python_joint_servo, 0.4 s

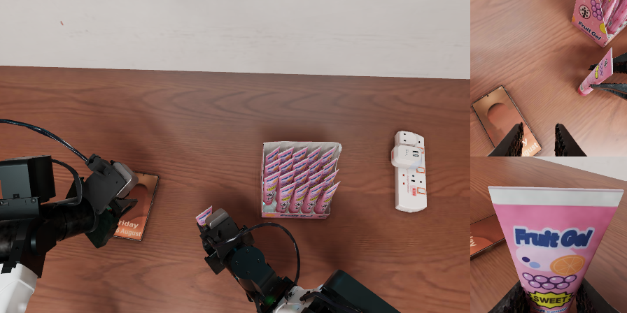R joints 50 110 29 64 8 -1, 306 65 89, 72 63 -29, 67 -74 5, 31. L joints 6 69 61 -50 34 41, 302 198 230, 50 -49 -71, -70 -72 0, 20. Camera 75 -4 878, 44 2 -90, 4 -100 0
right.servo_j([0.869, 1.914, 0.512, 1.118, 0.136, -0.010])
right.gripper.move(0.031)
left.servo_j([0.109, 1.201, 1.060, -0.874, 0.591, 0.721])
left.gripper.move(0.020)

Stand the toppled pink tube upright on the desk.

right.servo_j([0.877, 1.993, 0.510, 1.193, 0.158, -0.031])
right.gripper.move(0.000)
